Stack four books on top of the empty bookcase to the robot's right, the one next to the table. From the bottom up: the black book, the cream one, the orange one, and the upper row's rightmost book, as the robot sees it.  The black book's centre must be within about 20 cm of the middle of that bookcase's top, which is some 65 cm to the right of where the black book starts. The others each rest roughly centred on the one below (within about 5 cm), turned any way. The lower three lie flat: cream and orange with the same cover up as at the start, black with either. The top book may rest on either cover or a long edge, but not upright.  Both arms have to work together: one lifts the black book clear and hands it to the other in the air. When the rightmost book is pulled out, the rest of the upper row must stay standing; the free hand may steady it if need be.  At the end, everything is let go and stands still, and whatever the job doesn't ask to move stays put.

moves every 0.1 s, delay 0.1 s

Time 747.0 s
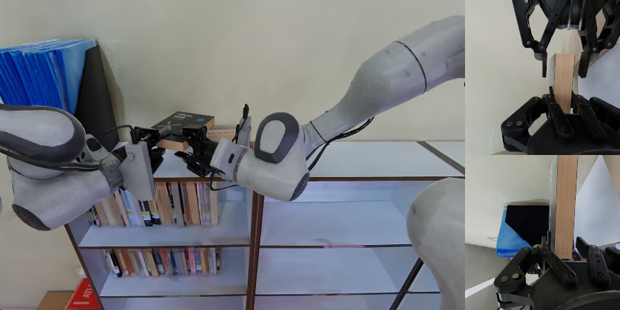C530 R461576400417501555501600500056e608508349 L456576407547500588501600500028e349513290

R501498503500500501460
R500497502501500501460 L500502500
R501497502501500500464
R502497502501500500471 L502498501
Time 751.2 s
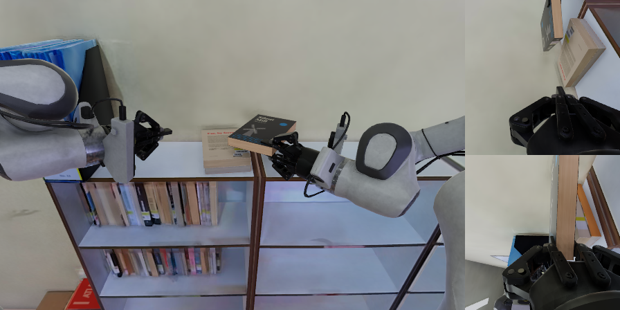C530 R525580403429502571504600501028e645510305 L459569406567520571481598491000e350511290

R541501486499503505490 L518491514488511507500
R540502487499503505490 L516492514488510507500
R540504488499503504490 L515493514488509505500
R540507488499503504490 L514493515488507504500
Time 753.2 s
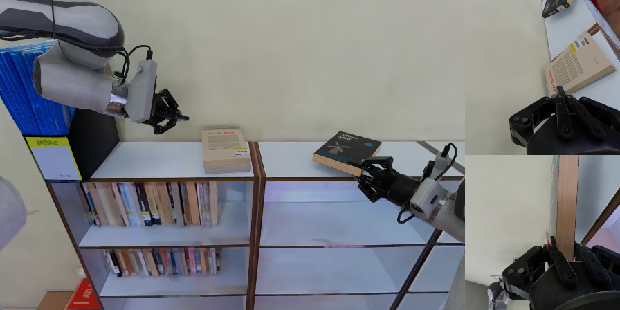C530 R583593400443501582503600501028e650520263 L467569423570547553493579439000e364505319

R493499493499498504490 L503513529481479493500
R493499494499498504490 L503512529481479493500
R493499494499498504490 L502512529481478493500
R493499493499498504490 L502511529481478493500
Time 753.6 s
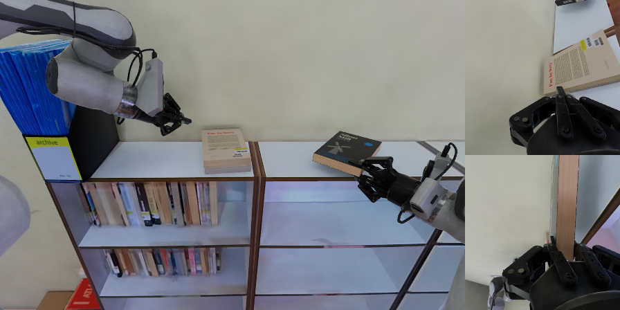C530 R583593400443501582503600501028e650519263 L468574428565552556512565425000e372499323

R493499493499498504490 L502510530482478493500
R493499493499498504490 L502509530482478492500
R493499493499498504490 L503508529482478492500
R493499493499498504490 L502507529482478492500
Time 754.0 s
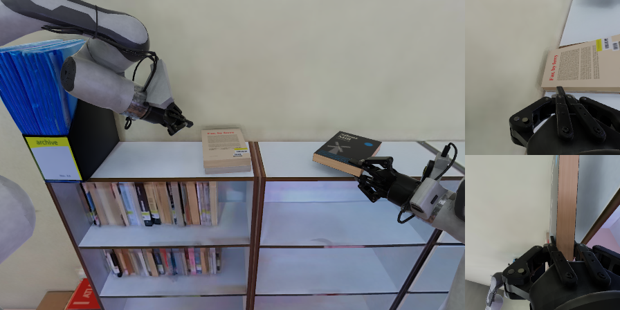C530 R583593400443501582503600501028e650519263 L468579434559557557532548418000e380496328

R493500494499498503490 L502502522488484495500
R494501494499498502490 L502501520488486495500
R496501496 L501500517489486495500
R497501498 L499501516488486495500
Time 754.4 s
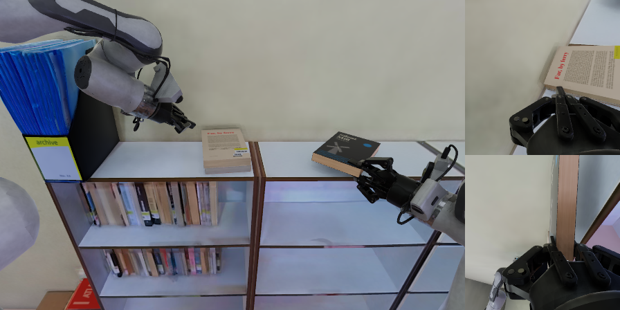C530 R582593399442500581500600500028e649518263 L468582440555561557548533419000e388495332

R498501499 L500500512491490497500
R498501499 L502498511492491498500
R498501499 L502497511492491498500
R498500500 L502498512491490497500e516498507
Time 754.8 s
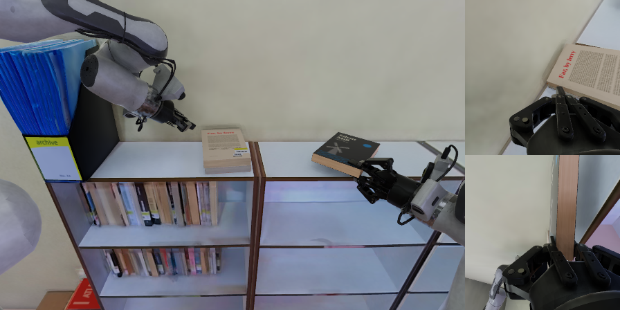C530 R582593399442500581500600500028e649517263 L468584443552564557556524421000e391495335

R498500500 L502498512491490497500e515500508
R498500500 L502497512492491498500
L506496508495494498500
Re499495504 L507495506497497498500
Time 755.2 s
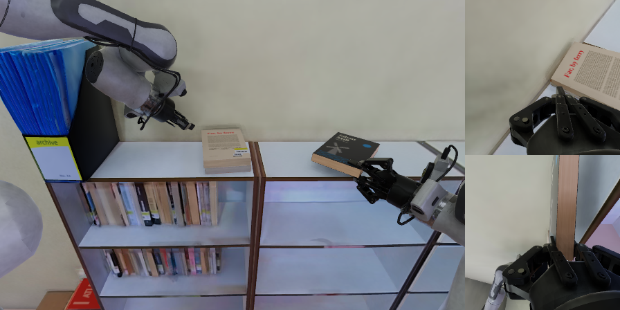C530 R581593399442500581500600500028e649517263 L467585445549567556563517424000e394495336

Re499495504 L504496505
L502496504
L503496504
L503496504
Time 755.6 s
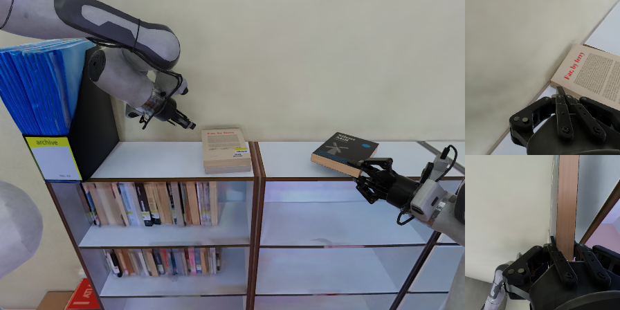C530 R581593398441500581500600500028e649517264 L467585445549567556564516425000e395495337

L503496504
L503496504
L504496503
L504497503
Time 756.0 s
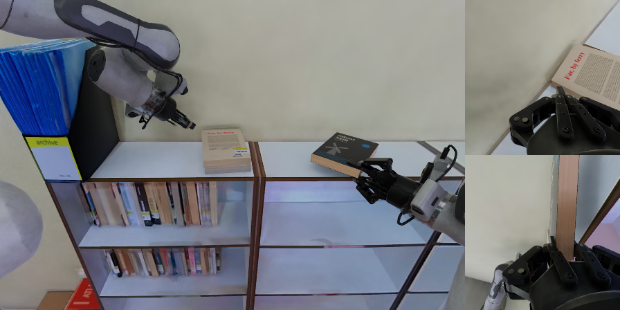C530 R581593398441500581500600500028e649516264 L467585445549567556564516425000e395495337

L504497503
L505498503
L505498502
R502515503 L505498502
R504529506 L505498502
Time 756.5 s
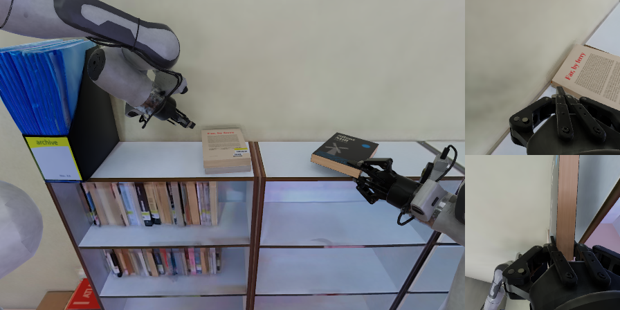C530 R581593398441500581500600500028e649516265 L467585446549567556564516425000e395495337

R505532507 L505498502
R503527507 L505498502
R501519507 L505498502
R501513505502500499526 L504499502
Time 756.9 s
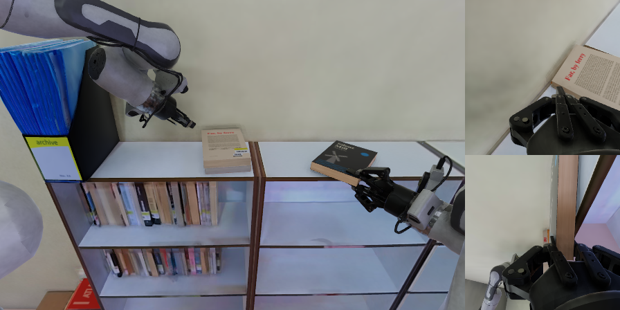C530 R582601399441501581500600499028e651519269 L468584446549567556564516425000e395495337

R501511503500500500526 L502500501
R502509503500500500526
R502509502500500500519 L499501501
R501509501499500499509 L498501500
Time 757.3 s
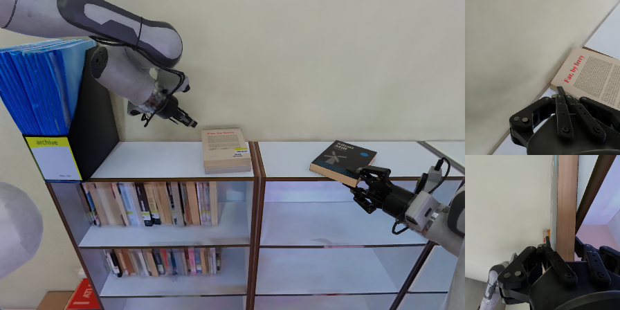C530 R582601400441499581499600501049e652521270 L469584446549567556564515425000e396495337

R500510500 L499501500
R500510499
R500510499
R500510499
R500510499
R500510499
R500510500
R505508490 L498516500
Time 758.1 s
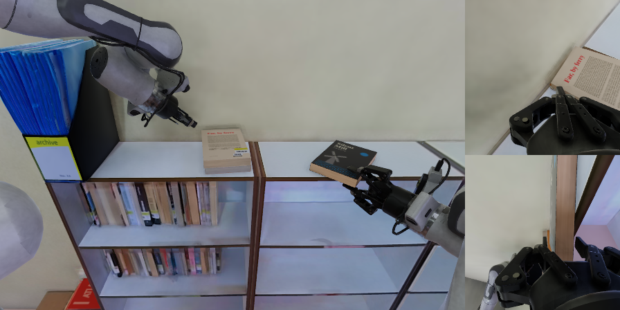C530 R582602400441499581499600501054e652521270 L469584446549567556564515425000e396495338

R511505481 L498531500
R516503472 L498544500
R521500462 L501539500
R523497453 L503527499
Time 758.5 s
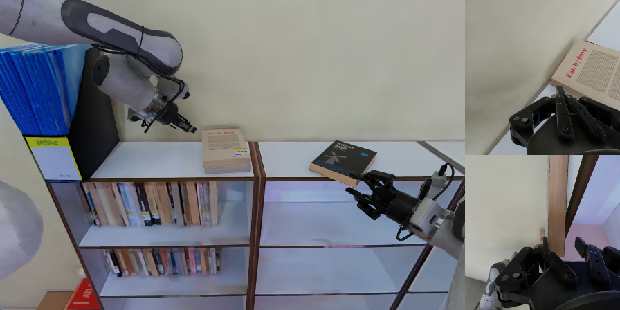C530 R586604396441499581501600501054e651521265 L468593446549568555564514425000e396497340

R518497457 L503512499
R508483464498497501500 L504502500
R496469471497495500500 L506499501504501500500
R489461476497493500500 L508499501504501500500
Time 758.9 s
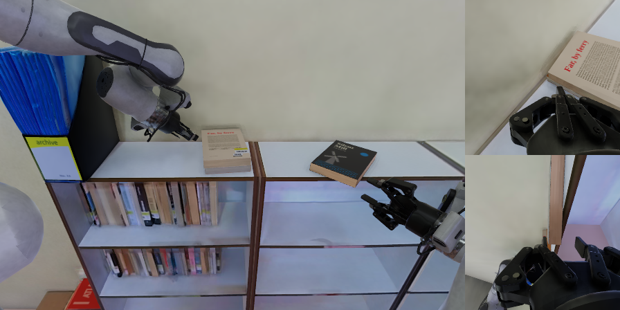C530 R591602388443497582499600503054e646516257 L469596446550568554564513424000e396499341

R480459479494490501500 L511499501504502499500
R474463480491488502500 L513500500505503499500
R464479486487487506500 L515500500505504498500
R456493492483486510500 L518500499505504497500
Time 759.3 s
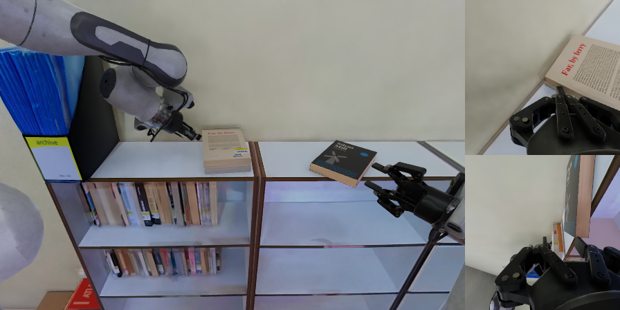C530 R587587385436495577495600502054e639505256 L472596446551567554562514423000e396500342

R450505499481486513500 L521500498505505497500
R448510506481486516500 L522500498505505497500
R448511511482489515500 L523500498505506497500
R452513515483491514500 L523500498505506496500
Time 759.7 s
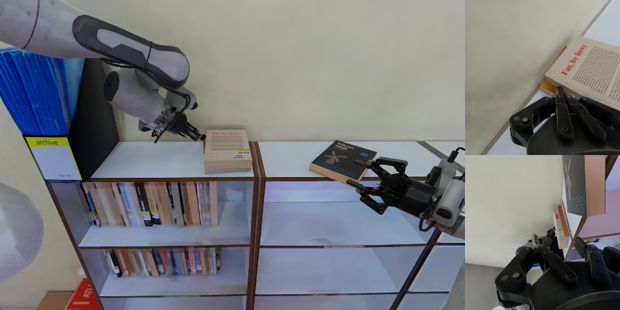C530 R572588385426497567483597485054e640501264 L477596446554564554560515422000e396501343

R469510513488496509500 L518500498505505497500
R470509513491499507500 L517499499505505497500e495505502
R469508513493503505500 L517499500505505497500
R476506510494504504500 L515498499504504496500
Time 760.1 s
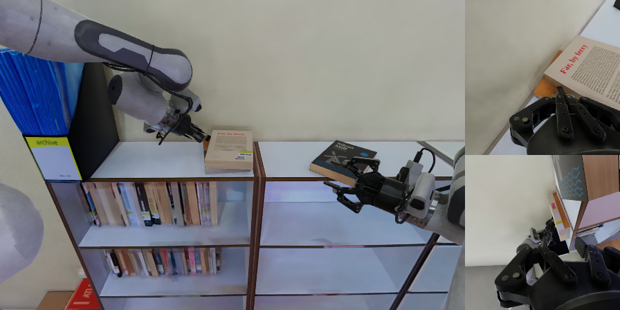C530 R561590388422498563477594475054e644504275 L480596446557563553557516420000e395503344

R469506509498506501500 L518497498504504495500
R464506509500508498500 L518497498504504495500
R470506506500507498500e514525516 L515497498504503495500
R463505504503508495500 L515497498504503495500
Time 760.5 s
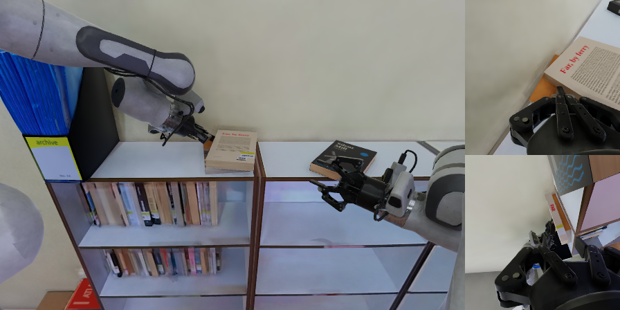C530 R552592391426498567475594475054e649511281 L485596446561560552554516418000e395506346

R460505503505511491500 L516497499504504495500
R467506501504510492500 L514496498504504496500
R462507499505511490500 L516496499504504496500
R460507500507513488500 L516496500505504495500
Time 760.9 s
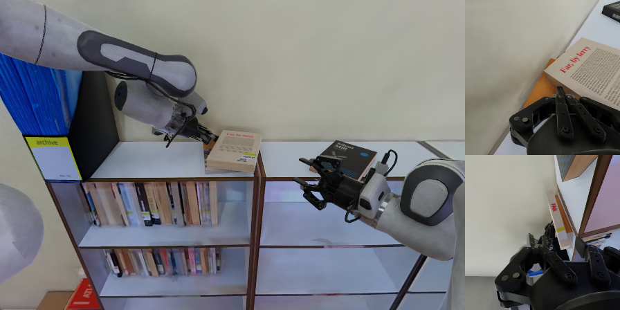C530 R541592393432499573479596483054e652517290 L488597445563559551552516416000e394508347

R469506501506512489500e505523532 L513495500505504496500
R464506500506512489500e502524541 L510496501504503496500
R465506501507511489500 L507496501504502497500
R469505501506511490500 L504495501503502498500
